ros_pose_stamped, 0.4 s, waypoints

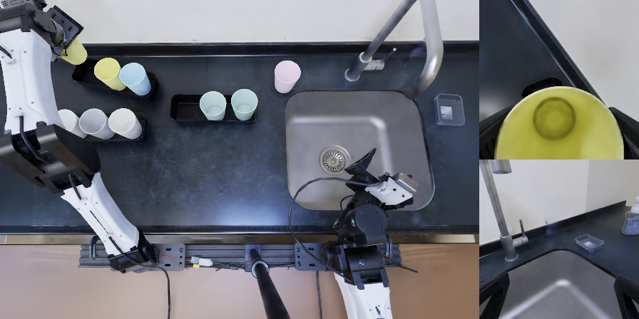R 217 -346 181, 78 -62 -9, -63 -78 -6, 94. L 549 461 196, 49 40 -78, 77 -61 17, 74. Camera 91 -3 763, 24 0 -97, 0 -100 -1
right_pose: {position: {x: 0.2170, y: -0.3455, z: 0.1806}, orientation: {x: 0.688, y: -0.263, z: 0.645, w: 0.204}}
right_gripper: {position: 0.0944}
left_pose: {position: {x: 0.5488, y: 0.4610, z: 0.1961}, orientation: {x: -0.836, y: -0.436, z: -0.326, w: 0.069}}
left_gripper: {position: 0.0739}

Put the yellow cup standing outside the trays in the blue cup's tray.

right_pose: {position: {x: 0.2170, y: -0.3455, z: 0.1804}, orientation: {x: 0.689, y: -0.262, z: 0.644, w: 0.204}}
left_pose: {position: {x: 0.5578, y: 0.4813, z: 0.1836}, orientation: {x: -0.815, y: -0.459, z: -0.342, w: 0.086}}
left_gripper: {position: 0.0692}
